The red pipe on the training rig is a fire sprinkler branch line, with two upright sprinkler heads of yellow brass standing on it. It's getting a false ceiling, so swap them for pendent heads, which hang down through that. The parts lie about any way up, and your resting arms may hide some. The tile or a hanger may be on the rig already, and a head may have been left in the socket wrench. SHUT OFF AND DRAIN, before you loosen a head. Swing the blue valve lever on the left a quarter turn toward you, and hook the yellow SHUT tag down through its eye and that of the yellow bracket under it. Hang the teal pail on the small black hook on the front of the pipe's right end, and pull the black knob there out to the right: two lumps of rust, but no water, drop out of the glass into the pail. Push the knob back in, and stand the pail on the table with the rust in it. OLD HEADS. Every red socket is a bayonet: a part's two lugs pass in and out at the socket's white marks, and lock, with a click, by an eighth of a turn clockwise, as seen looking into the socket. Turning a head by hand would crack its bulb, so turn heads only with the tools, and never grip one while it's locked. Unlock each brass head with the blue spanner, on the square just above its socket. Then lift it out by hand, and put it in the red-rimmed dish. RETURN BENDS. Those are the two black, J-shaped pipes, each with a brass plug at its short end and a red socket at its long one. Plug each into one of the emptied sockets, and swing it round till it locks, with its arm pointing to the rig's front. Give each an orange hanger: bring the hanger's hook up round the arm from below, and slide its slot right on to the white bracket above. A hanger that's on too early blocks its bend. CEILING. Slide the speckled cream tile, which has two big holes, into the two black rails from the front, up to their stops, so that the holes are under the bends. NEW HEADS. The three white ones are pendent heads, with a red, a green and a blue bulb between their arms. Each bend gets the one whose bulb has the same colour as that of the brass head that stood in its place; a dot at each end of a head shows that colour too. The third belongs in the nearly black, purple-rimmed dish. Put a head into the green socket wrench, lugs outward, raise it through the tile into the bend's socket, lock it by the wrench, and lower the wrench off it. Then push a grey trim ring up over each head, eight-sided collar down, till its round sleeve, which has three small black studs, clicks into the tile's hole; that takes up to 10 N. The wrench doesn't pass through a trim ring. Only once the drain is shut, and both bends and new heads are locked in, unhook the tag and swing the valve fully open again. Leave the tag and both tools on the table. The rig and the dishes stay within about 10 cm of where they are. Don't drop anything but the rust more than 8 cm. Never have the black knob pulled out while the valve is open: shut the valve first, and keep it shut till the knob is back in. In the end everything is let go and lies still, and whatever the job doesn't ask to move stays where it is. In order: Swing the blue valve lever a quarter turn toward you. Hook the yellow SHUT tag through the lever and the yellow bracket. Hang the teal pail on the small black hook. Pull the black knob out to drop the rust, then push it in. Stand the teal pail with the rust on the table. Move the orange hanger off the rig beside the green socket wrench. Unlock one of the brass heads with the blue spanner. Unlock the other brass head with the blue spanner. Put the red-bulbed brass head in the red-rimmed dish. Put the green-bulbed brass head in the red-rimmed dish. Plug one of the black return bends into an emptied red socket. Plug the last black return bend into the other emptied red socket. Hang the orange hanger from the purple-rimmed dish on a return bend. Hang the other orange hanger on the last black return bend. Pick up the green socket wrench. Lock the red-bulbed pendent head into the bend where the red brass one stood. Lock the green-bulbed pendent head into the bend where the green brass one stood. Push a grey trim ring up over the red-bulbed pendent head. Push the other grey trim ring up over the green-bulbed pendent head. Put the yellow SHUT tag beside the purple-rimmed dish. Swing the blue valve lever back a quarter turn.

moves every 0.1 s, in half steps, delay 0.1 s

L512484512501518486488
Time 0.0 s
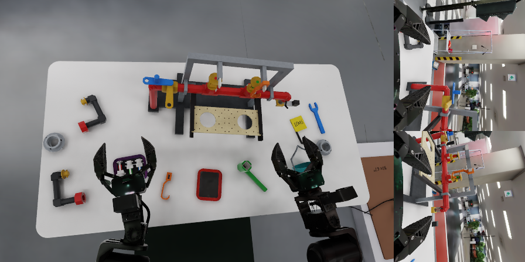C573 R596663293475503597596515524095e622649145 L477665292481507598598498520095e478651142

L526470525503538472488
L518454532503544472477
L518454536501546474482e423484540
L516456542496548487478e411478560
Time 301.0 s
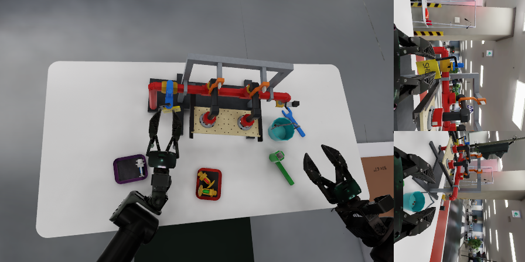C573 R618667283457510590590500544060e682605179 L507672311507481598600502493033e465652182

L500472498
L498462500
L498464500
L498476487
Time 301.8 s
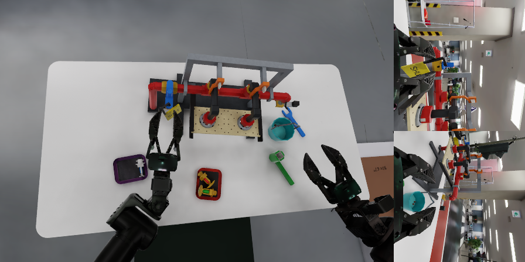C573 R618667283457510590590500544060e682605179 L508664308507481598600502493033e460649179

L498500487
L499500484
L499500484
L499500485
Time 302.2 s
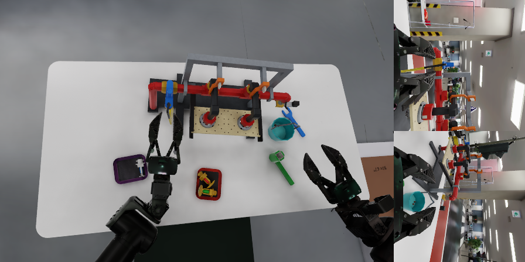C573 R618667283457510590590500544060e682605179 L508664306507481598600502493033e459649177

L498500491
L499500496
hold
hold
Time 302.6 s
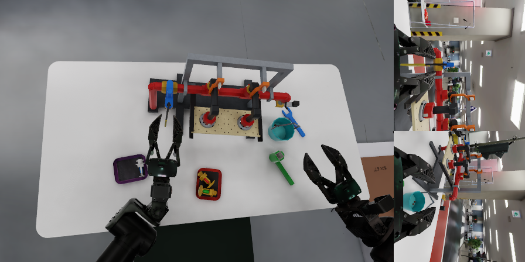C573 R618667283457510590590500544060e682605179 L507664305507481598600502493033e458649176

L498500498500500500538
L500500498500500500538
L500500498500500500529
L500500500500500500511
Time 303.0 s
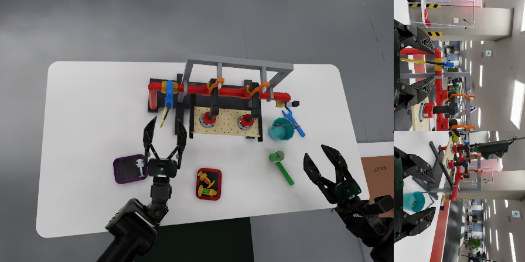C573 R618667283457510590590500544060e682605179 L507664304507481598600502493064e458649176

hold
hold
hold
hold
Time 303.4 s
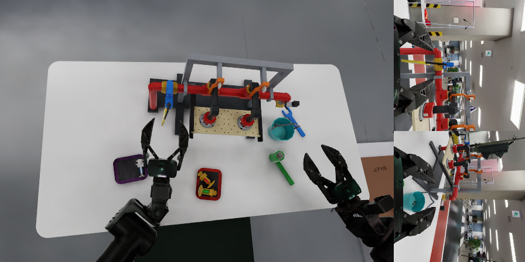C573 R618667283457510590590500544060e682605179 L507664304507481598600502493070e458649176

L500516492
L499528485
L499536484
L498530487
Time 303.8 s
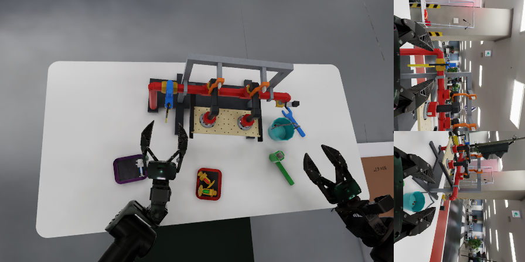C573 R618667283457510590590500544060e682605179 L507667302507480598600502493070e459649176

L500522492
L500518492
L502516492
L502518492
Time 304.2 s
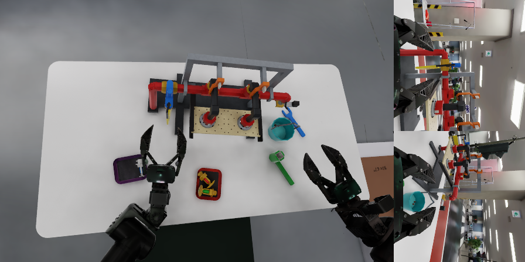C573 R618667283457510590590500544060e682605179 L507671301507481598600502493070e461650175

L502518492
L499516494
L501510496
L502504498
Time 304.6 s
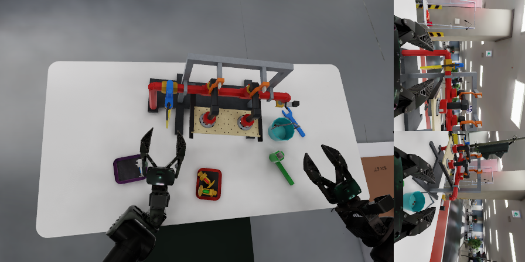C573 R618667283457510590590500544060e682605179 L506673299507481598600502493070e462651175

hold
hold
hold
hold
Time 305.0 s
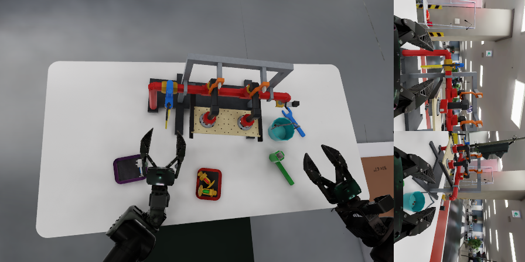C573 R618667283457510590590500544060e682605179 L506674299507481598600502493070e462651174

hold
hold
hold
hold
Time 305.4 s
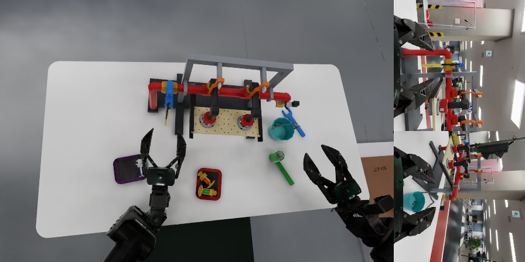C573 R618667283457510590590500544060e682605179 L507674299507481598600502493070e462651174

hold
hold
hold
hold
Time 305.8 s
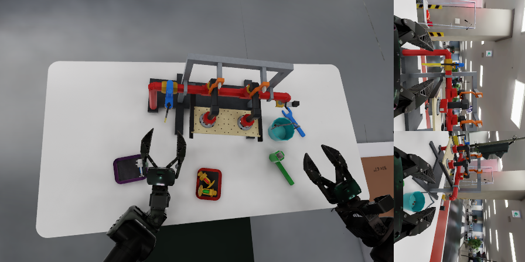C573 R618667283457510590590500544060e682605179 L507674299507481598600502493070e462651174

hold
hold
hold
hold
